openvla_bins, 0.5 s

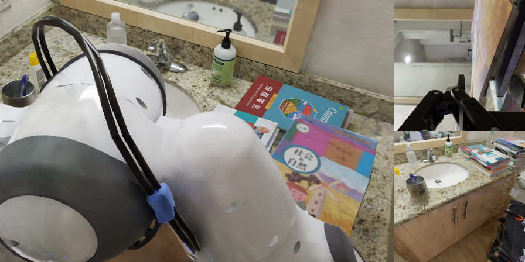R 178 154 782, 3 -69 72, -8 72 69, 60. Camera 813, 8 -72 -68

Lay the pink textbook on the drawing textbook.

130 126 130 127 126 128 18
